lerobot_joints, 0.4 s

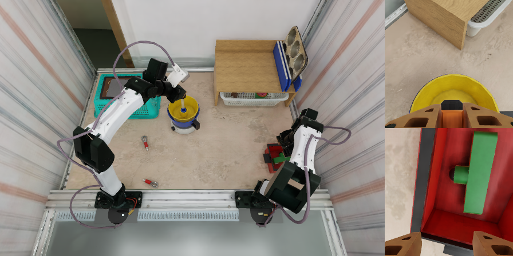R joints -30 72 55 -65 -3 45, 198 -413 112, 13 -3 -99, -96 -25 -12, 36. L joints -30 101 99 -42 15 14, 403 26 255, 47 -56 -68, -77 -64 0, 14. Camera -168 -28 960, 48 1 -88, 0 -100 -1
{"right_j1.pos": -30.2, "right_j2.pos": 72.1, "right_j3.pos": 55.1, "right_j4.pos": -65.1, "right_j5.pos": -3.0, "right_j6.pos": 44.9, "right_grip.pos": 39, "left_j1.pos": -29.7, "left_j2.pos": 100.7, "left_j3.pos": 98.5, "left_j4.pos": -42.2, "left_j5.pos": 14.9, "left_j6.pos": 14.4, "left_grip.pos": 15}

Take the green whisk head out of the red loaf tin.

{"right_j1.pos": -31.3, "right_j2.pos": 74.4, "right_j3.pos": 55.3, "right_j4.pos": -71.3, "right_j5.pos": -0.3, "right_j6.pos": 45.3, "right_grip.pos": 39, "left_j1.pos": -29.7, "left_j2.pos": 100.7, "left_j3.pos": 98.5, "left_j4.pos": -42.2, "left_j5.pos": 14.9, "left_j6.pos": 14.4, "left_grip.pos": 0}
